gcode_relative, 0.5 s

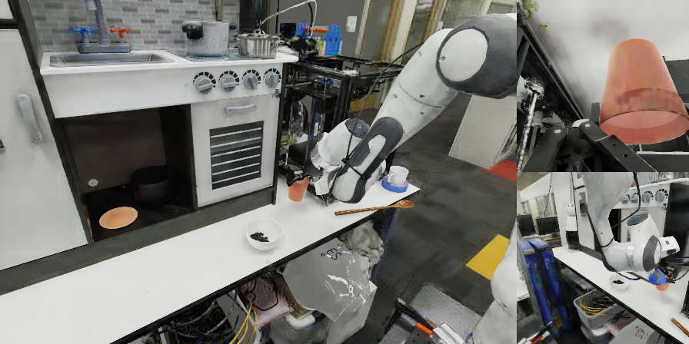R 640 -166 118, 60 -12 -79, 22 98 2, 75. Camera 84 522 626, 65 -59 -48, -65 -76 4

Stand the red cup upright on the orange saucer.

G91 G1 X-6.3 Y1.1 Z13.3 A0.2 B-0.1 C0.7 S34.0
